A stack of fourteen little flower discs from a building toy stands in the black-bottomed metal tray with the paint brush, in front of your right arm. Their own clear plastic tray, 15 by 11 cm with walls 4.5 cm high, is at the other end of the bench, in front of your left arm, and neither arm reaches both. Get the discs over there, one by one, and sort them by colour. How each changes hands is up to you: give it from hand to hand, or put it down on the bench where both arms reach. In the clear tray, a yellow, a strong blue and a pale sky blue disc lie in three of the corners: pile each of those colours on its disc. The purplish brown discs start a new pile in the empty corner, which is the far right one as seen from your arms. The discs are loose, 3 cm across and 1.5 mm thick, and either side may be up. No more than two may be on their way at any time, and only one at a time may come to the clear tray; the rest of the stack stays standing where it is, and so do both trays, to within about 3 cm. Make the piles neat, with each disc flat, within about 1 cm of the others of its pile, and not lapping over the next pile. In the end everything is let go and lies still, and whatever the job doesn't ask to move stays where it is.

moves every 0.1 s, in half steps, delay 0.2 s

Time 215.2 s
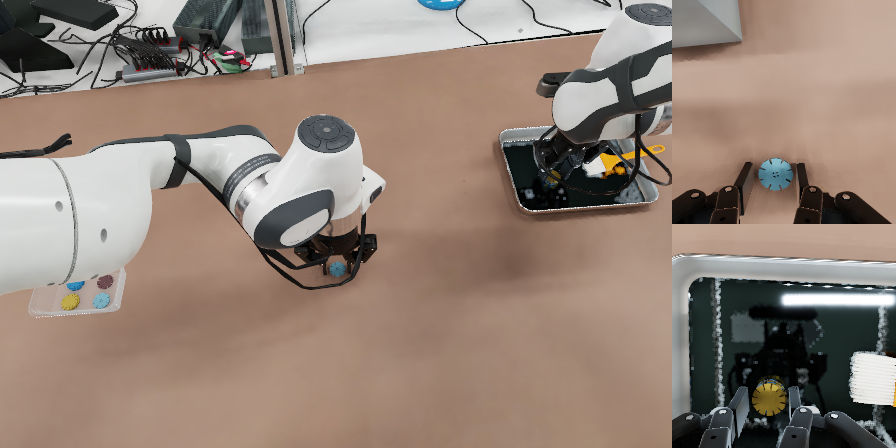C559 R595695396497600500599503512039e610552307 L488698348500600500600500503040e404581280

hold
hold
hold
hold
hold
R500498500
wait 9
R500502500
hold
hold
hold
hold
hold
hold
hold
hold
R500500500500500500489 L500500500500500500484
R500500500500500500489 L500500500500500500484
R500500500500500500491 L500500500500500500486
hold
hold
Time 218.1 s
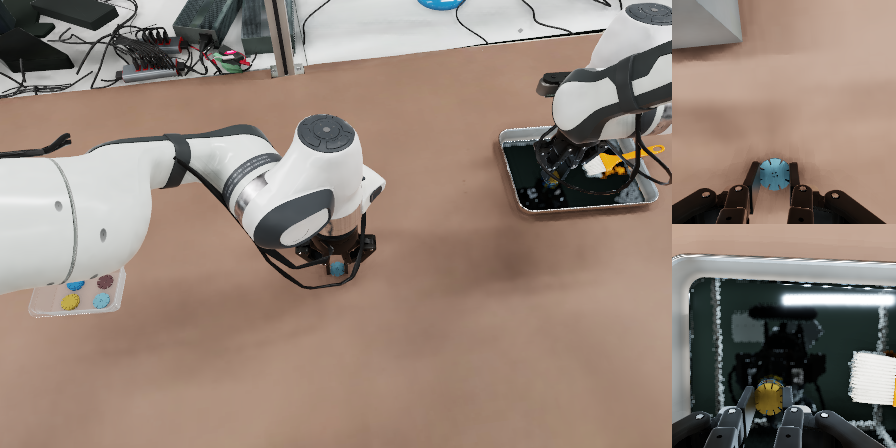C559 R595695396497600500599503512028e610552307 L488698348500600500600500503027e404581280

hold
R500488500 L500492500500500500482
R500476500 L500480500
R492450497 L497450498
R484426495 L492422497
